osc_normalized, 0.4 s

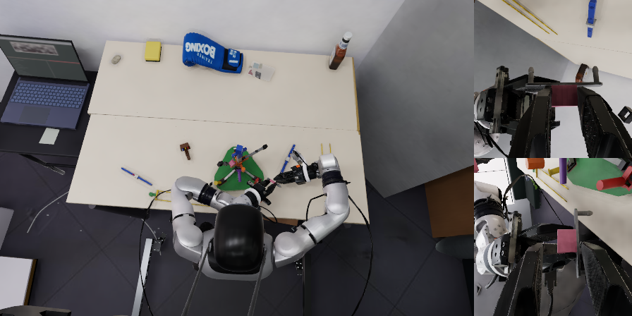R 242 -129 152, -17 89 -43, 3 -43 -90, 30. L 231 -109 140, 60 -66 -44, 56 75 -35, 19. Camera -13 14 1079, 33 1 -94, 6 -100 1

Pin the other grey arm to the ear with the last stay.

[0.014, -0.069, 0.040, -0.005, -0.007, 0.002, 0.26, 0.001, 0.000, 0.000, 0.000, 0.000, 0.000, 1.00]
